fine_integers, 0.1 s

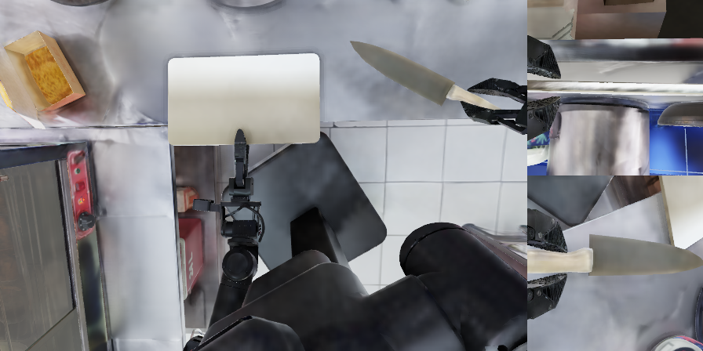R 70 -528 137, 48 28 -83, 50 -87 0, 26. L 287 -54 43, 82 -53 -22, 19 -11 98, 23. Camera 249 -161 868, -10 14 -98, -55 -83 -6
7012,-52774,13709,-27738,-7414,-8465,2593,28673,-5388,4270,16155,8903,7025,2294

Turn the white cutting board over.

7979,-51506,13616,-27692,-7488,-8456,0,29071,-5385,3742,16114,8886,7145,2808
